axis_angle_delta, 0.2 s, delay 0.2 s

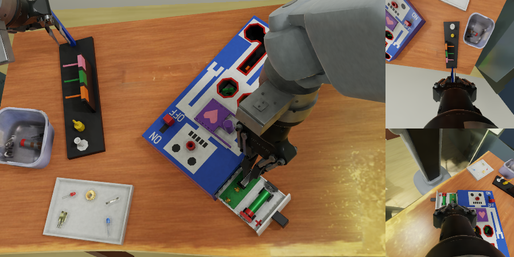R 392 -108 34, -28 32 -90, 63 77 8, 8. L 625 233 131, 40 10 -91, -24 97 0, 16. Camera 152 -199 850, 36 21 -91, 8 -98 -19

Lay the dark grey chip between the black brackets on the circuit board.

right position: 0.1 0.3 -0.3; rotation: 0.86 -0.32 0.41 0.4; gripper: 0.5
left position: 0.0 0.0 0.0; gripper: 1.6
